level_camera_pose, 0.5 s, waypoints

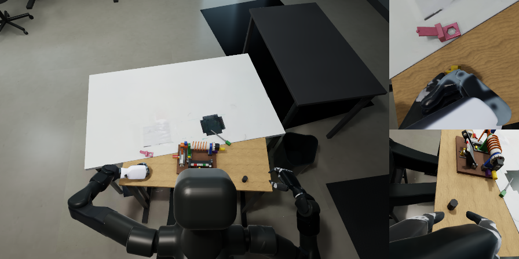R 372 1076 390, -70 68 23, 4 -29 96, 32, tips -22 104 165, -24 156 181, -27 98 112, -47 103 114, -64 103 107. L -290 1250 507, 4 86 51, 94 14 -32, 34, tips 48 107 158, 50 165 163, 42 111 103, 62 113 95, 77 117 89. Camera 1272, 0 85 52, 100 0 0
R593769347430568523504471596032t500500500i500500500m500500500r500500500l500500500 L428812377504586551594514468034t500500500i500500500m500500500r500500500l500500500

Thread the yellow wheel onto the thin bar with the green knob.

R593769347430567523504471596035t500501500i500499500 L427805377503585552594515470000
